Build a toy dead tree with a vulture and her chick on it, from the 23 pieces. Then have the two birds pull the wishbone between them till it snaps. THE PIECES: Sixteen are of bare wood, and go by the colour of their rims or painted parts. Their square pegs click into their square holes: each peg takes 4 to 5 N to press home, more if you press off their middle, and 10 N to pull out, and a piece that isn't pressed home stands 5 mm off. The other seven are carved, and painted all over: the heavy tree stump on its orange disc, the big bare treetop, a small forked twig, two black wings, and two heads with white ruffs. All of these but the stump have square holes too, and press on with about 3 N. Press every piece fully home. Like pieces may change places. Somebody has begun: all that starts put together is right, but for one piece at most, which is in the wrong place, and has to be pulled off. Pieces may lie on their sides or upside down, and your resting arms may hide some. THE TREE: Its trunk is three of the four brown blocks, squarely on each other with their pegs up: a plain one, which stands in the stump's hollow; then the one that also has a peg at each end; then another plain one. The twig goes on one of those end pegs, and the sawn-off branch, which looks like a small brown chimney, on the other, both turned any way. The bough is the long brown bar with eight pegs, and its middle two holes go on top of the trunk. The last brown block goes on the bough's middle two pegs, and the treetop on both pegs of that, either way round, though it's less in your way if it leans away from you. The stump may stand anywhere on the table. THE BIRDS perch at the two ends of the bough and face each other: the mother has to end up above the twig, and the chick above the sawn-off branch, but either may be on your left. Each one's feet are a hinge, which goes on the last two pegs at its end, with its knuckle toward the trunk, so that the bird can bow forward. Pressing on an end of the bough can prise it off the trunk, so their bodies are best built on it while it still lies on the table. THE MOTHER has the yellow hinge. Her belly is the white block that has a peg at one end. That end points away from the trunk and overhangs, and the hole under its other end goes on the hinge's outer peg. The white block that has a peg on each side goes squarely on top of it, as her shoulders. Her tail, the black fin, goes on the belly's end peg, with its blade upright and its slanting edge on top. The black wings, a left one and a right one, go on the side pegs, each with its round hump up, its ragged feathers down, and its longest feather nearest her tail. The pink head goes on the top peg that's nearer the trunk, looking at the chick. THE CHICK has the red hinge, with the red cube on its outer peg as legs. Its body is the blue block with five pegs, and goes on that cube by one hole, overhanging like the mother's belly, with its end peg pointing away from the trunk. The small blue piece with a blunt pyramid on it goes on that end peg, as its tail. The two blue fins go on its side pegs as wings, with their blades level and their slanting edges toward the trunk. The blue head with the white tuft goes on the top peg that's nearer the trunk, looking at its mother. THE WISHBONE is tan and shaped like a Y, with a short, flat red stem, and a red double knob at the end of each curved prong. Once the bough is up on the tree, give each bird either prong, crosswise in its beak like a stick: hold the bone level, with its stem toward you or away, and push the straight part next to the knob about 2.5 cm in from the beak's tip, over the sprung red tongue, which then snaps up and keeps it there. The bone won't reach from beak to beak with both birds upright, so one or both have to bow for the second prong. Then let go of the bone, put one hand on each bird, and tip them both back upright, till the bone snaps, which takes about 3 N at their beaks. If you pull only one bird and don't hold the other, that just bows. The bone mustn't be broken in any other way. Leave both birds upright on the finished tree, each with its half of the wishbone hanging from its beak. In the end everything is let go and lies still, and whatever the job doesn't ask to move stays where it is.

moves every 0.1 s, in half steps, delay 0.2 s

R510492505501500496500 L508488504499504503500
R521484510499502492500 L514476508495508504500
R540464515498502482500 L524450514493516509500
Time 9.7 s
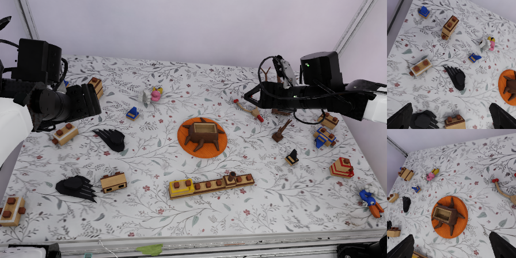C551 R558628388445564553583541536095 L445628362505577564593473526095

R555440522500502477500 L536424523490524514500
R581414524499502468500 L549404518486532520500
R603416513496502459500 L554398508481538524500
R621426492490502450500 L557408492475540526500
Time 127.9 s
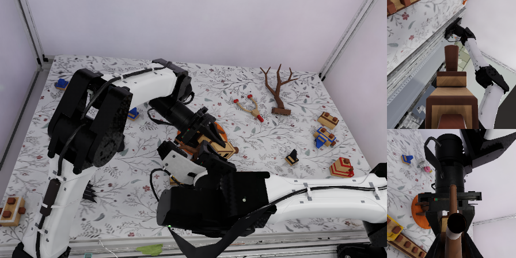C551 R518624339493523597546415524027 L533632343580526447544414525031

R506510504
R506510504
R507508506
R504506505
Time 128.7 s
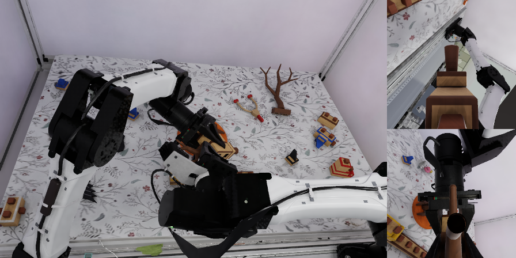C551 R518624339493523597548416524027 L533632343580526447545414525031

R505506507
R502502506
R502504506
R503506508
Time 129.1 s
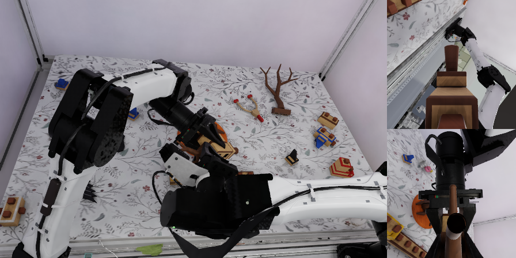C551 R519625339492523597546415524027 L533632343580526447545414525031

R505506507
R504504505
hold
hold
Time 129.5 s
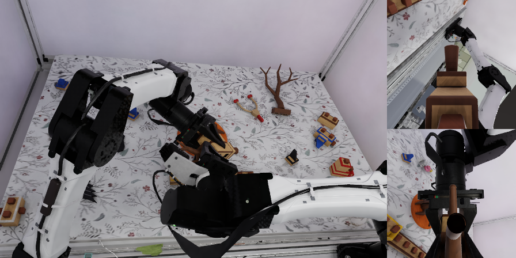C551 R519626340493523597545414524027 L533632343580526447545414525031

hold
R502504499
R504506501
R504506501
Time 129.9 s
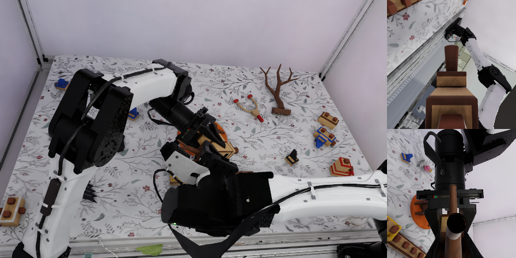C551 R519625340493523597546414524027 L533632343580526447544414525031

R503504501
hold
hold
hold
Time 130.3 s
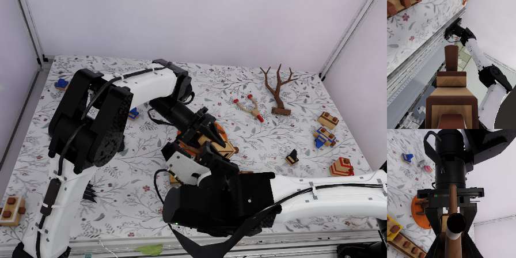C551 R520626340492523597547415524027 L533632343581526447544414525031

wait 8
R493502494
R485500488502498499490
R479494484
R472490482
R472492482
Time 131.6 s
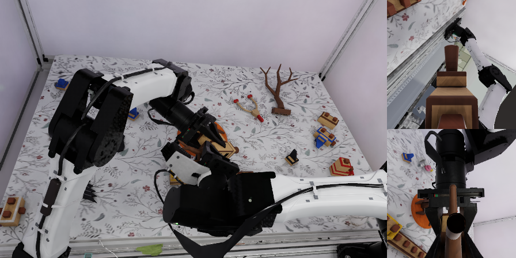C551 R520625340492524597546415525027 L533632343581526447544414525031

R476506481
R486520486
R490524491
R491522493
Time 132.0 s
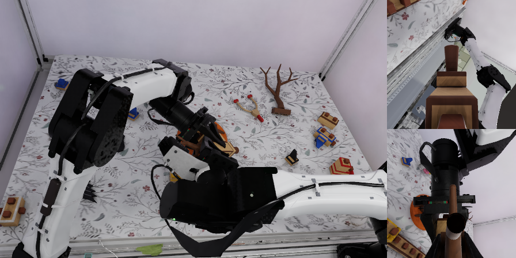C551 R518622340492524597546415525027 L533632343581526447544414525031

R493522494
R492512495
R492502496
R492496496503500508490
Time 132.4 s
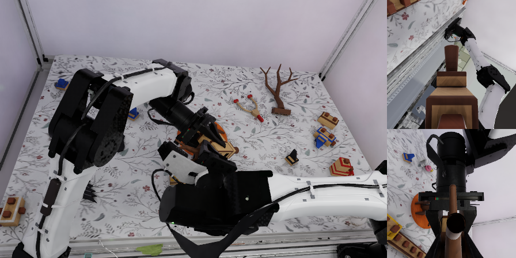C551 R518625340493524597543413525027 L533632343581526447544414525031

R494492496503500508490
R495490498503500508490
R495490498503500508490
R495490498502500506490
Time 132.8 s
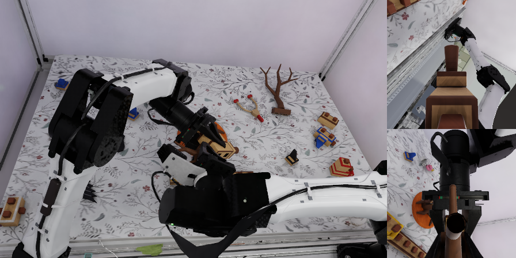C551 R518626340492524597543413525027 L533632343581526447544414526031

R495488498502500506490
R497488497502500506490
R497488497502500506490
R497488497
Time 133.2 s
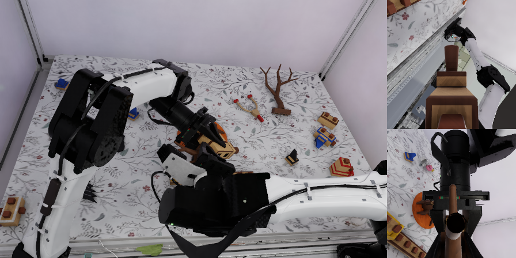C551 R518627340492524597543413525027 L533632343581526447544414525031

R497490497
R497492497
R497492497
R497492497
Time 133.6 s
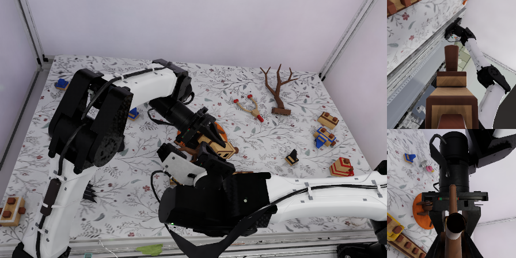C551 R518626340492524597544414525027 L533632343580526447544414525031

R499492496
R499494498
hold
hold
hold
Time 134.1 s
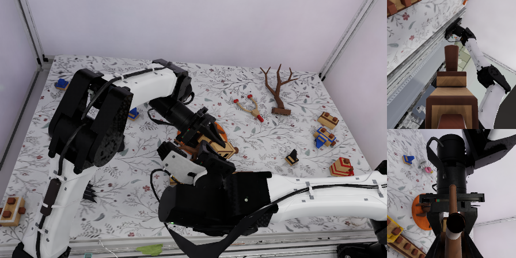C551 R518625340492523597546414524027 L533632343580526447544414525031

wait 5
R503504501
R505506502
R508508504
R511510507
R511512507
R508514505
R505514507
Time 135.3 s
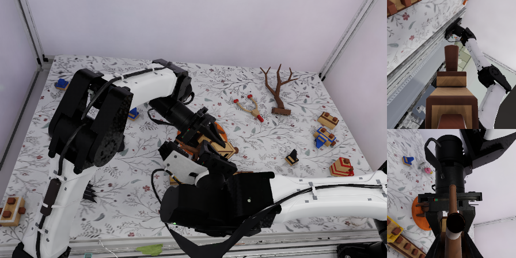C551 R518624340491523597547415524027 L533632343580526447544414525031

R505516507
R507516508
R507516508500500494490
R507514508
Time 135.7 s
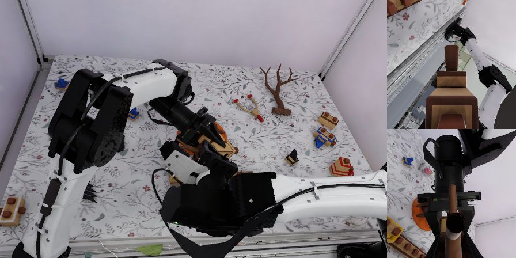C551 R518624340491523597548415524027 L533632343580526447544414525031

R503506508
R503502508
R503502508
R505502507
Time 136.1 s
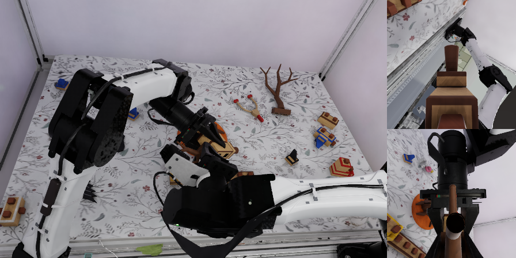C551 R519626340491523597545414524027 L533632343580526447544414525031

R504502505
R503502503
R501504504
R503504503
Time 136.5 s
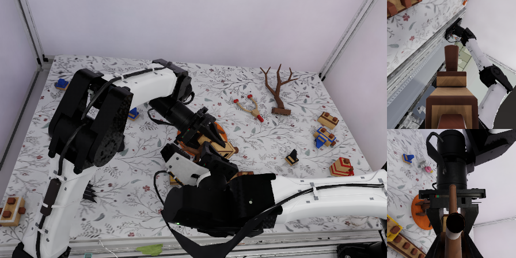C551 R519626340491523597546414524027 L533632343580526447544414525031

R504504505
R504506505
R507506506
R504506505
R501504504
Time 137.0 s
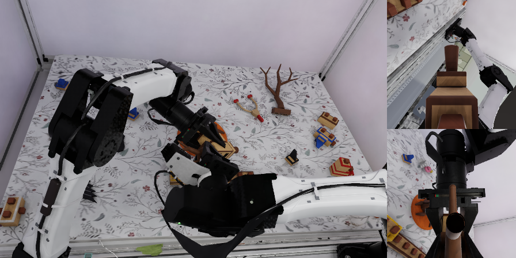C551 R520626340491522597546414524027 L533632343581526447544414525031

hold
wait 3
R508510510499502496490 L499494496
R517520517497502492490 L498490494496500499490
R527532526496504484490 L495482491492500501490
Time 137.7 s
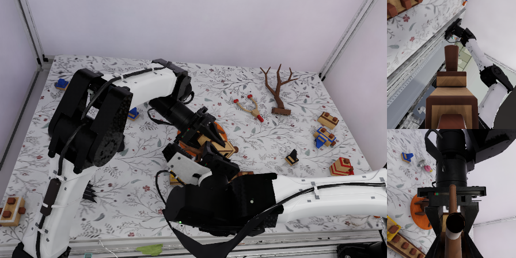C551 R520627341491522597546414524027 L533632343581526447544414525031

R538544535496506476490 L493472488489498500490
R539550537496506465490 L493464486487498498490
R548560544495506451490 L491458482485498499490
R550558543499504456490 L491458482485498499490
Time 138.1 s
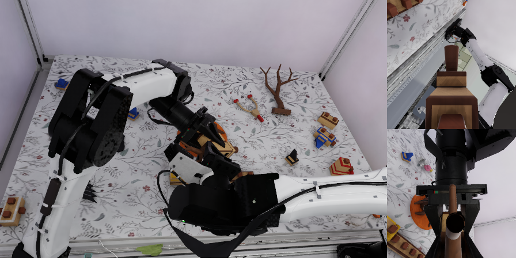C551 R521627341491522597546414524027 L533632343581526447544414525031

R554556542502500459490 L491458482485498499490
R554554542503504467490 L491458482483498500490
R552552543501508474490 L489458481483498500490
R546554545497518474490 L487456481485498499490
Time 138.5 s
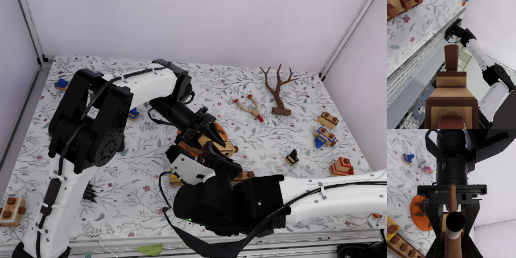C551 R521627341487522597546415525027 L533632344581526447544414525031

R544556546492526477490 L487458481485498499490
R544556544488530473490 L487456481485498499490
R544560544488532466490 L489458483489498498490
R545562537491524458490 L493458481490500495490
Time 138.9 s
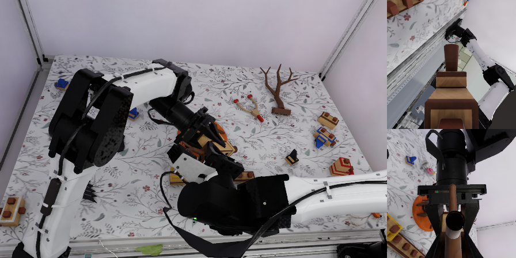C551 R521627341487524596547416527027 L532632344581526447545415527031

R548564533494516453490 L495458481492500495490
R550562533500508460490 L497458480492500495490
R551560535503502463490 L498458482492500495490
R539548526504500471490 L500468483494502496490
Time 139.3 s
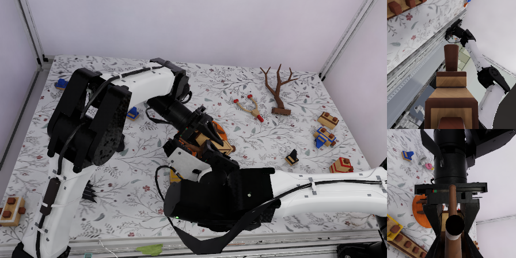C551 R520627342493526596548416526027 L532632344581526447545415528031

R527536520502500476490 L498472484492502496490
R516528520501504478490 L497476486495500498490
R512522515500504483490 L498480488
R512522515500504483490 L498482488
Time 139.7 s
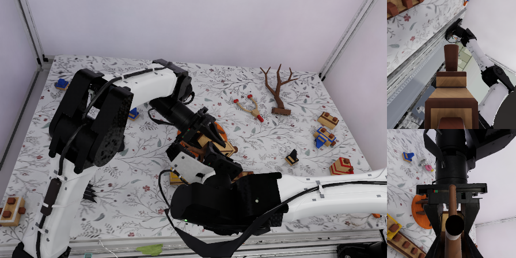C551 R521627341490524597547416526027 L533632343580526447545414526031

R509518512502504487490 L498484490497500497490
R506514511502504489490 L499488492497502499490
R503510508501502491490 L500490494499502498490
R499506504502502493490 L500492494
R496502501502502495490 L501496496
R494500500503502497490 L501498496501502497490
R494500500 L501498496
R496502499 L501498496
R496502499 L501498496
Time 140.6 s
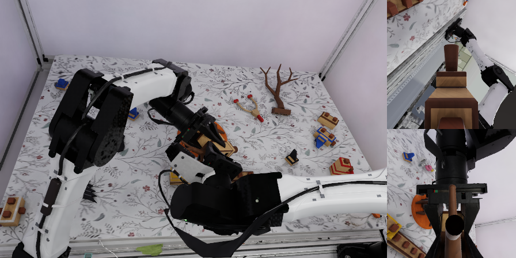C551 R521627341490524597547415526027 L533632343581526447545414526031

R496502499
R496502501
R496502501
R496504501
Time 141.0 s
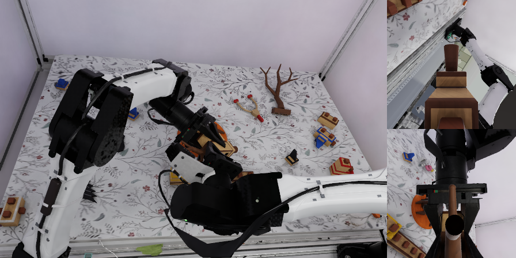C551 R521627341490524597546415526027 L533632343581526447544414526031

R497504503
R497504503
R499504503
hold
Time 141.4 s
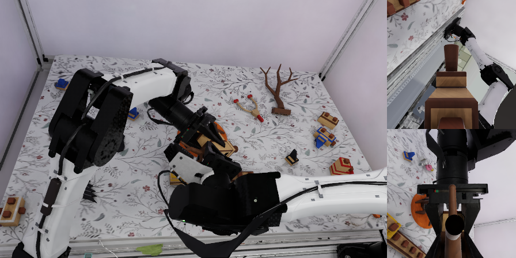C551 R521627341491524597545414526027 L532632343581525447543413524031

hold
hold
hold
hold
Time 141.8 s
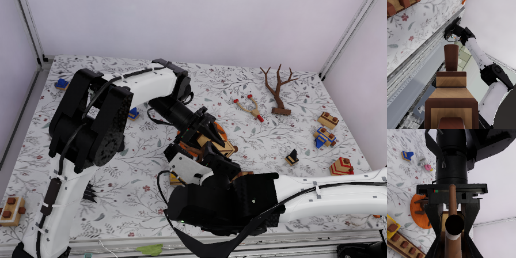C551 R521627341491523597545414524027 L532632343581525447543413524031

R500500500500500500523
R499500498500500500523
R499500498498500501519
R497502491 L498500507
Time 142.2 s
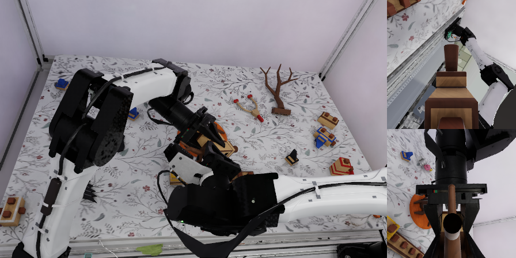C551 R521627342492522597545414523039 L533632343580525446544414525031

R494502489 L491500522508496497490
R496502489497496499500 L486500537512496493490
R496502489497496497500 L478500555522496490490
R496502489497496497500 L471502572531496485490
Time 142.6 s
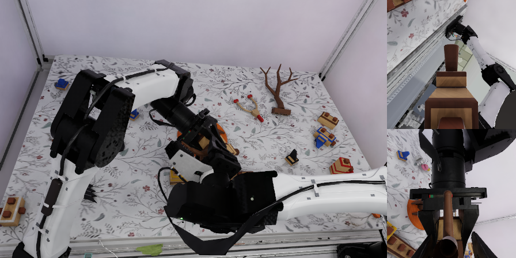C551 R522627342493521597546414522049 L533632342579526445545414524031

R497502491497496497500 L462508582543498484490
R497504491497496497500 L458512583551502483490
R497506491497496497500 L467516574557510486490
R497506491 L476520562560516489490
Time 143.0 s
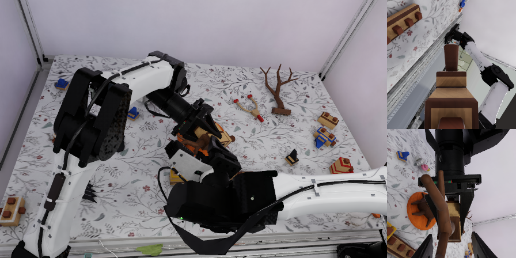C551 R521626342493521597546414522049 L530632351582528450540410515031

R497506491 L487526547559520493490
R498504494 L492528537559522498490
R499504498 L497526537559524500490
L499526539559524500490
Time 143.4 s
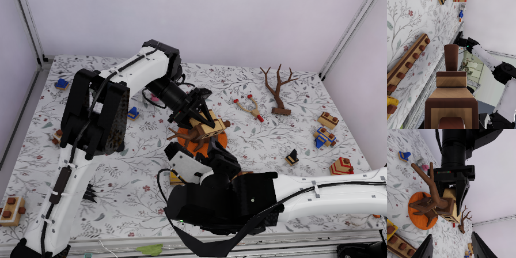C551 R521626341492522597546414523049 L528634361581537454536407489031

L505530537558526502490
L505534532557526505490
L505534532558526507490
L505532532558526507490
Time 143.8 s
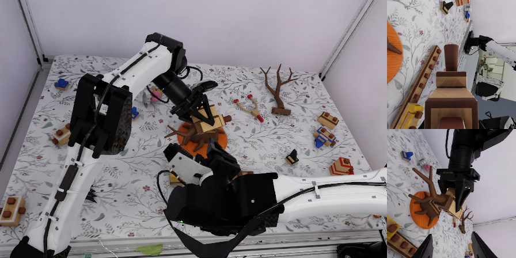C551 R521627341492523597545414524049 L528637366576549458534414461031

L503530537560526506490
L502530542562526505490
L501532544560526508490
L503532548563528509490
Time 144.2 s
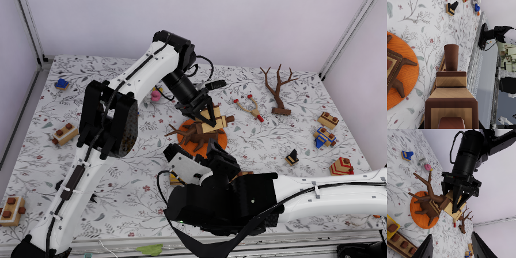C551 R521627341492523597545414524049 L530640369569562462531428439031

L505528554565528508490
L505530554565528508490
L503528554564528511490
L502526557564530511490
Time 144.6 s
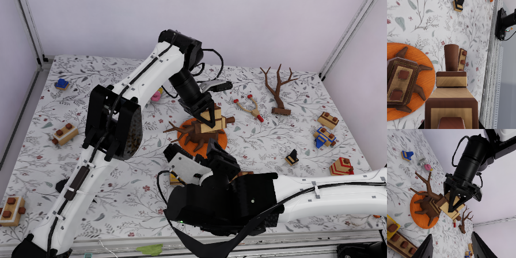C551 R521627341492523597544414524049 L530644372561573470526446420031

L502516559564530513490
L502510563566530512490
L505508566566528512490
L506510568562526511490
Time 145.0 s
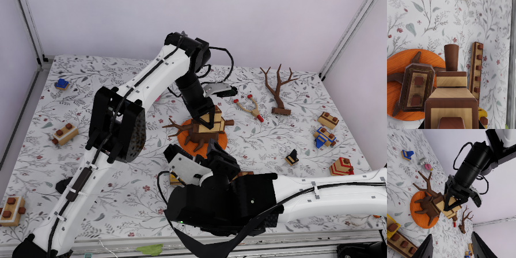C551 R521628341492523597544414524049 L531648376552583480518467407031

L505502560551518507490
L505488556544512499490
L504490545535508496490
L504480539530506493490
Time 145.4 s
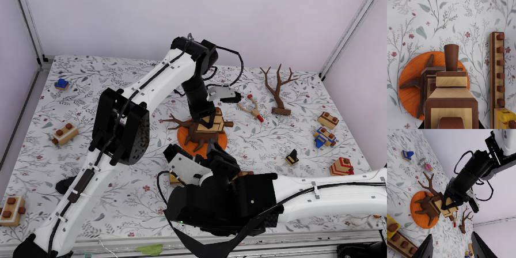C551 R521627341492523597544414524049 L531654380545589491509486401031

L508464540530504489490
L508460540528502490490
L507462538526502490490
L507464538526502490490
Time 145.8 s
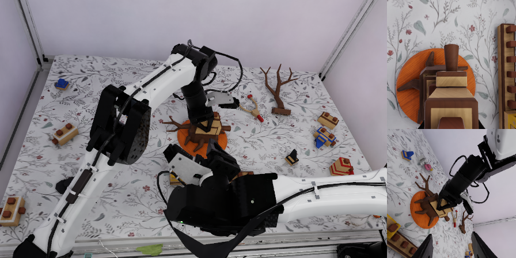C551 R521627341492523597544414524049 L531658380543590492507488401031

L506464538526502490490
L506466538524502491490
R499496492 L506466538524502491490
R500496483 L506464538524502491490
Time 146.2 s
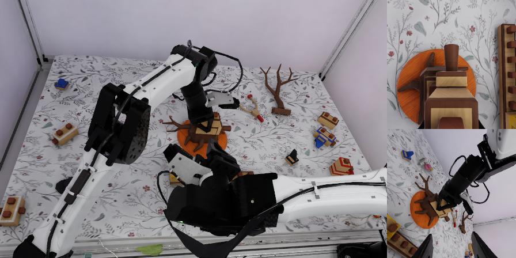C551 R521627341492523597544414524049 L531658380544590493507489401031

R502492465 L506464538524502491490
R501488451499500503500 L506466538524502491490
R511510472489502504500 L507466538523502492490
R523546500478504499500 L509466535523500492490
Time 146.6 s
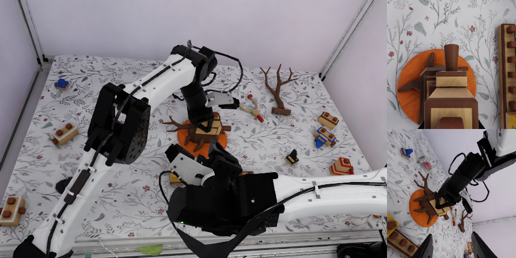C551 R522626340493523597545414524049 L531658380544590493506489401031

R536582529472506493500 L508472533519500493490
R545586552467506497500 L506476534517498494490
R543572559466504506500 L505486530513498495490
R533558554467500514500 L498500507
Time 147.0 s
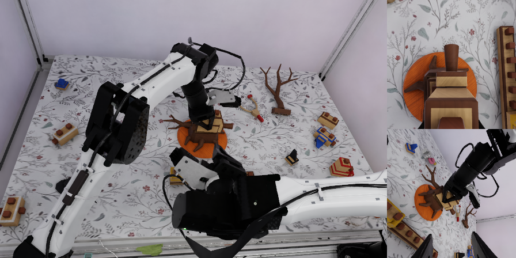C551 R526631340495531595544415530049 L532655382546589498504496400031

R507534531476496515500 L498508488492500501490
R504538528476490515500 L499510479490500502490
R507548531478486515500 L499510479490500502490
R523560539474486512500 L499510479490500502490
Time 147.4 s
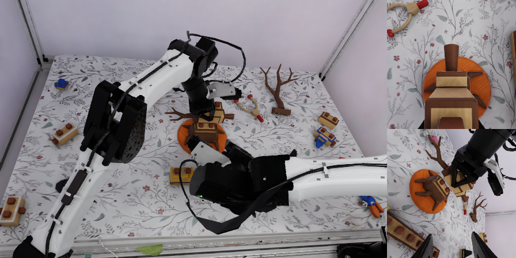C551 R534639350497543590548421539049 L532652388548588506506504400031

R508538533481488513500 L499510481490500502490
R497526527485486516500 L498510484490500502490
R494524517487484517500 L499508485492500501490
R503528514488482515500 L501506491494500500490
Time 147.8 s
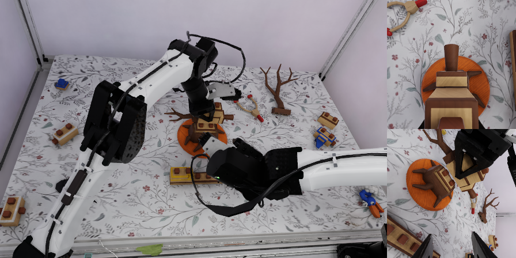C551 R541646356494552585549427548049 L532653387547588505506503400031

R502522518490486514500 L502506495
R495516515492486514500 L501506497
R486512509494486513500 L503504501
R489512504495486510500 L503506501
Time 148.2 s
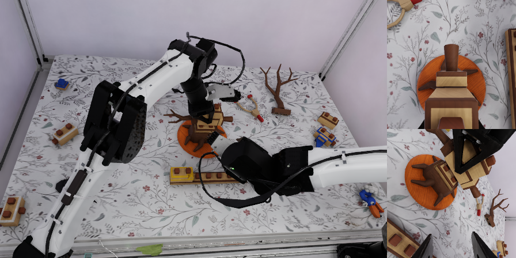C551 R545650359488556582550432553049 L531653385547588502505500400031

R491510505495488508500 L501504502
R494508507495490508500 L501504502
R494508507495490510500 L501504502
R493508505496490508500 L501504502
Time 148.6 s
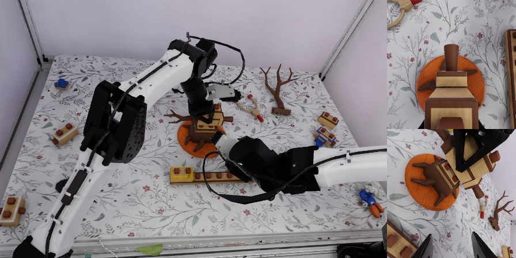C551 R547652361484557581550434557049 L531653385547588502506499400031

R489508500498492507500 L501504502
R482504498498492505500 L501504502
R482502498498494505500 L501504502
R484502497498494505500 L501504502
